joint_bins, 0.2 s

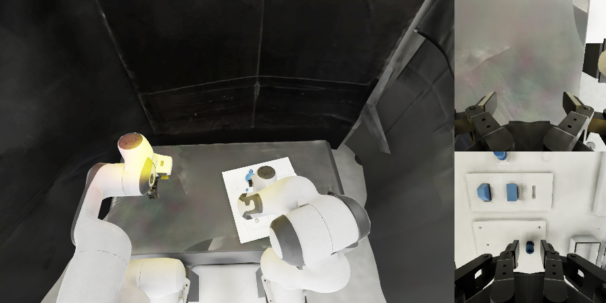R joints -11 -6 25 -168 6 158 -48, 302 -186 55, -8 -2 -100, 19 -98 0, 29. L joints 0 -41 -1 -153 1 112 45, 331 248 311, 1 2 -100, -100 3 -1, 85. Camera -85 -27 1222, 52 -1 -85, -5 -100 -2

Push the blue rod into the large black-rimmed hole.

122 123 121 138 120 109 124 88 128 128 128 128 128 128 128 255
